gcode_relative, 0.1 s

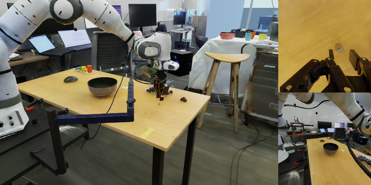R 577 -445 45, -1 0 -100, 51 86 0, 32. Camera -316 -940 501, 75 53 -39, 58 -81 0

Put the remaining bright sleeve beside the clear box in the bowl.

G91 G1 X-0.2 Y0.5 Z0.1 A0.0 B0.0 C0.0 S31.9
